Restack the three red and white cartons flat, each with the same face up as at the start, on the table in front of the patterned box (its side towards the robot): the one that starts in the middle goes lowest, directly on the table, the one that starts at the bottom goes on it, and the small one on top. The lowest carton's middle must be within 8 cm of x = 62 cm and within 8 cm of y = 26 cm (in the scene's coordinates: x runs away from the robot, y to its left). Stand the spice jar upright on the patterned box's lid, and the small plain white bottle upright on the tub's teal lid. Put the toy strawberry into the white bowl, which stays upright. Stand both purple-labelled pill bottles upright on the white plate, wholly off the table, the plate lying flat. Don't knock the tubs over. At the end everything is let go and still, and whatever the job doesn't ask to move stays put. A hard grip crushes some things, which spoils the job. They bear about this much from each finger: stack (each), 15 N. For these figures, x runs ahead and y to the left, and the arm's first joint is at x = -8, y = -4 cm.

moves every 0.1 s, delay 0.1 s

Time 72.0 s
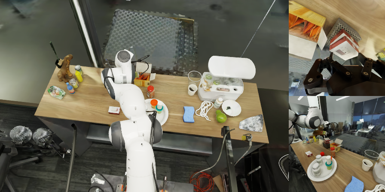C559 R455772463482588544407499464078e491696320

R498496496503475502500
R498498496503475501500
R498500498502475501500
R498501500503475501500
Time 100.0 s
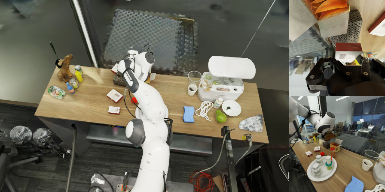C559 R452773463442574533453503412063e505709324

R491514488496499499500
R492513492497499500500
R496509497
R499503502
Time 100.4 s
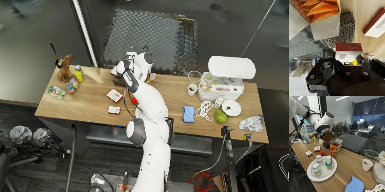C559 R450775459441576529455499411063e506707324

R501500504
R502499505
R502499504
R502499504
R501499504
R500500503
R500501503
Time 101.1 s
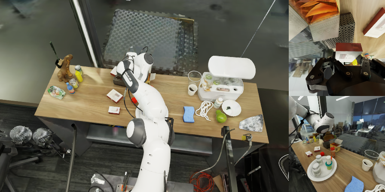C559 R451775459442576530454499411063e506707324

R499502502
R499502501
R498503501
R498502500
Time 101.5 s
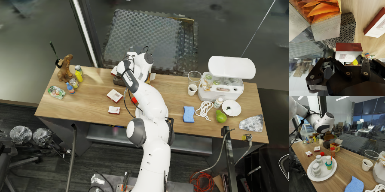C559 R451775460442575530454500411063e506707324

R499501500
hold
hold
hold
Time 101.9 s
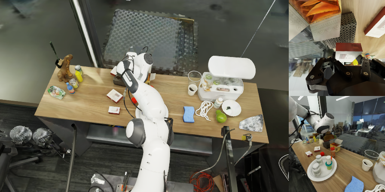C559 R450776460442575530454500411063e505708324

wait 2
R498501490500500500500
R496501482500502500500
R494502467500504499500
R493501454500505499500
R494498452499504499500
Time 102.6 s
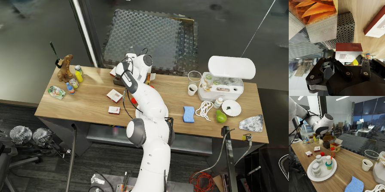C559 R449777459442575532452500412063e506705323

R496497444499505498500
R497498438499506498500
R496499436499506497500
R496507432499506497500
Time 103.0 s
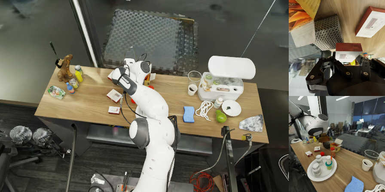C559 R446777451442574534448499415063e510695320

R497513433499506497500
R498516437500506497500
R501512450500504497500
R502513461501502497500
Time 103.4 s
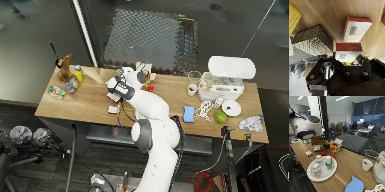C559 R444782436444575537443497418063e513686314

R503513470501501497500
R503513476502501497500
R502512480502500498500
R501511483502500498500
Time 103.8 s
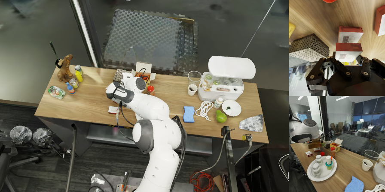C559 R444787431446576537441497419063e514684313

R501507486503500498500
R500507489503500499500
R500507490503499499500
R500508491503499499500
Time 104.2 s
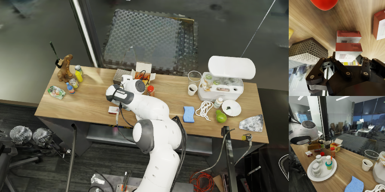C559 R444789429447576537440497420063e514685313

R500509491503499499500
R500508492503499499500
R500505492503499499500
R500502493503500499500
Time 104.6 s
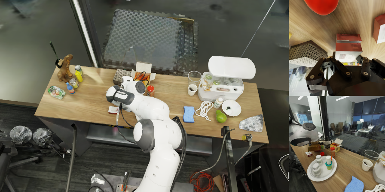C559 R444792428447576537441497420063e515686314

R500500494503500499500
R499498494503499499500
R499498493503499499500
R499498493503499499500
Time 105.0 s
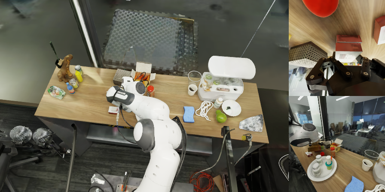C559 R445793428447576537440497420063e515686314

R499498493
R499499493
R500498495
R501498497
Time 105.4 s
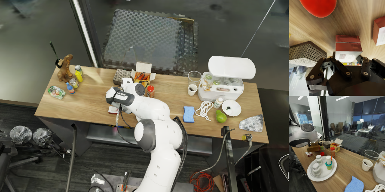C559 R444793427447575538441499419063e515686314

R501498499
R501498499
hold
hold
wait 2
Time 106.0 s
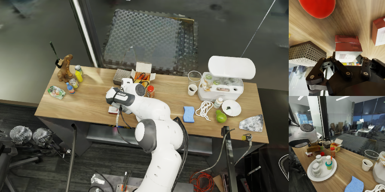C559 R444793427447575539441500419063e516686314

hold
hold
hold
hold
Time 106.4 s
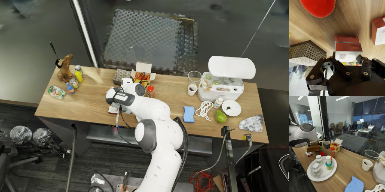C559 R444792427447575539441500419063e516686314

hold
R501501501499501500520
R501501501499501500520
R501501501499501500517
R500501501499501500509
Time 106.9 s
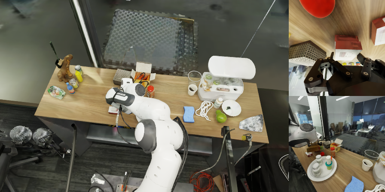C559 R444792427447575539441500419077e516685314

hold
hold
hold
hold
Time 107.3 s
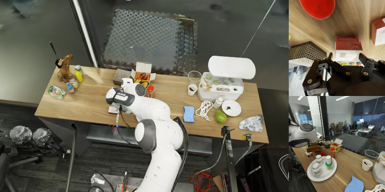C559 R445793427447576539440499420082e516685314

hold
hold
hold
R500491500500499500500
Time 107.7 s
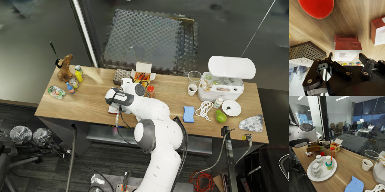C559 R444793426447576539440500420082e515685313

R501482499500498499500
R501472490498494496500
R501466481497490493500
R503470472495486488500
R505477464494484485500
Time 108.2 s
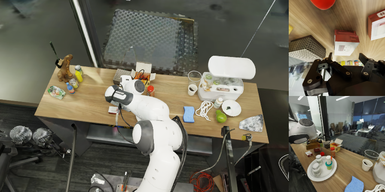C559 R444787426447577536444500417082e514681311

R507488458493482483500
R507497455493482482500
R508502455493481482483
R508505455493481483483
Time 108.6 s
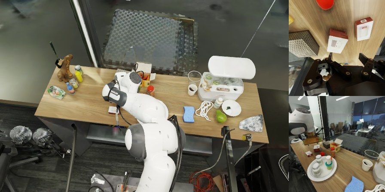C559 R444780416455586522460502408081e509671304

R508509456493481483485
R508512458494481483494
R507511468496486487500
R506517475497489491500
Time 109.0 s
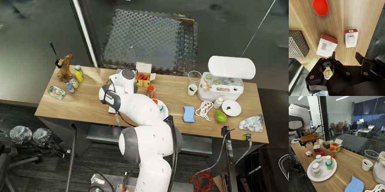C559 R446780407465593510476502403065e505667301

R505521480497491493500
R506524483497492494500
R504524485498493495500
R502521488498493496500
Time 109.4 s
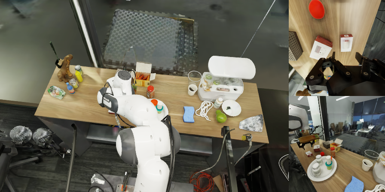C559 R447784401472596505484500401065e503666300

R500520491499494497500
R500520494499495498500
R499521496499496499500
R499522497499497500500
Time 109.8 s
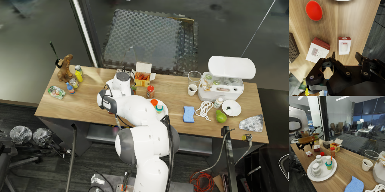C559 R448786399475597504486500401065e502666300

R498522498500497500500
R498519499500497500500
R497516500501497500500
R496513501501497500500
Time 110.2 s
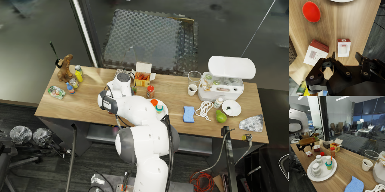C559 R448789398475597502486499401065e502667301

R496512501501497501500
R496512501501497501500
R497512501501497501500
R496511502501497501500
R496508502
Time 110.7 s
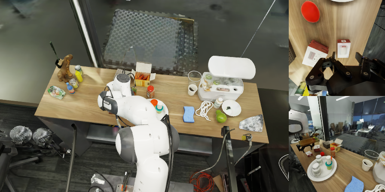C559 R448790398476597502487499401065e502668302

R496504502
R497500502
R499497502
R501496502
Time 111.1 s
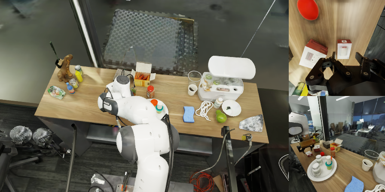C559 R447793398475597502489499401065e503669303

R502497502
R501498501
hold
hold
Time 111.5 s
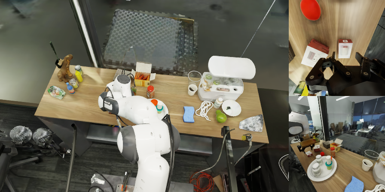C559 R447792399474597503489500401065e503669303

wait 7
R497506498500499499500
R494512498500497499500
R494517499
R496520500
R499518503
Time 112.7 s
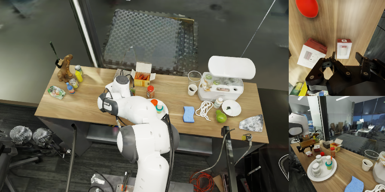C559 R446794397475597501492499400065e503670304

R501515506
R501511508
R500508508
R500505508503501500477
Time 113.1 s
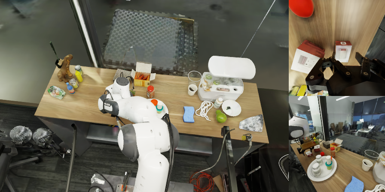C559 R446798396475597499492497400065e503672306

R500504508503501500477
R500503508503501500479
R500503507503500500488
R500503507503500500500
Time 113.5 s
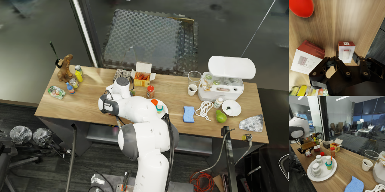C559 R446798396475597499492497400045e503672306

R500503505
R500502504
R500501502
hold
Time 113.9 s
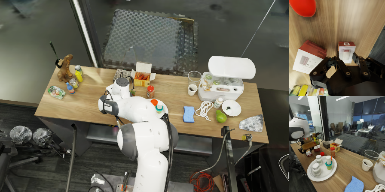C559 R446799398475597501492499400042e502673307

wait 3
R500491500
R500482500
R500475499
R500470496
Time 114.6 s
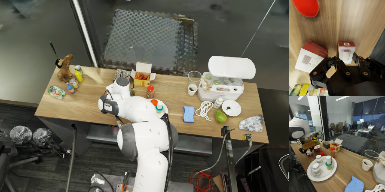C559 R446798400475597503492501400042e502672306

R500474492
R500480489
R500486488497500500500
R500490487496501500500
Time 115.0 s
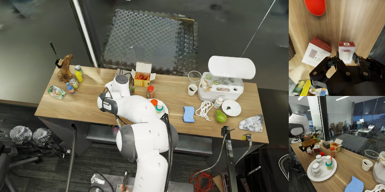C559 R446793401475597505492503400042e502671305

R501492489497501500500
R502495491
R502497493
R502500495
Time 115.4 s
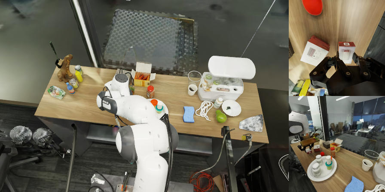C559 R445791399475597502492500400042e502669304

R501501497
hold
hold
R499500502
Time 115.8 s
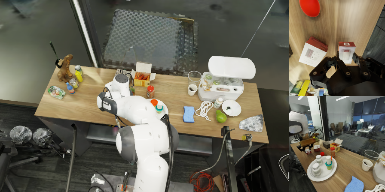C559 R446791398475597501492499400042e502669303

R499500502
R499500502
R499500502
R499500502
R499500502
R500500503
R500492504
R500483504
R499472513501506501500
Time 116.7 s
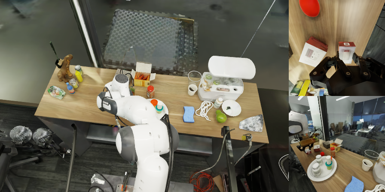C559 R446791398475597502491500400042e502668302

R499464521500510501500
R500468530499516500500
R499476537498519500500
R499488541498522500500
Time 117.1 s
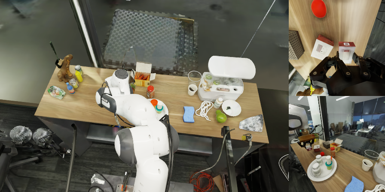C559 R446781404474596507480502402042e501666301

R498498544497523500500
R497506546497523500500
R497510546497521500500
R497512538497516499500
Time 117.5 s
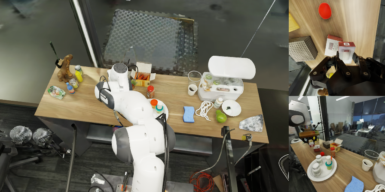C559 R446776414476596513457502410042e499668303

R498517532497512499500
R499520527497509498500
R501522524498507498500
R502522521498506498500
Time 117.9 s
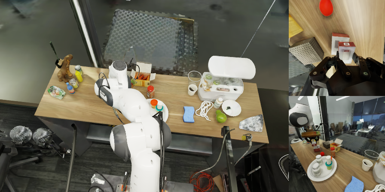C559 R445778421476596515446500416042e496673307

R502519517498504497500
R502518514499502497500
R501518511499501497500
R501519509499500497500
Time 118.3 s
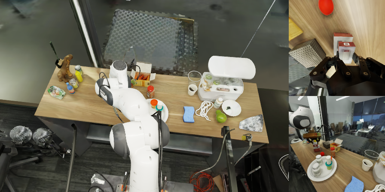C559 R444781425477596516441499419042e495676309

R502520509499500497500
R502519509500500497500
R502516510500499497500
R502513510500499497500
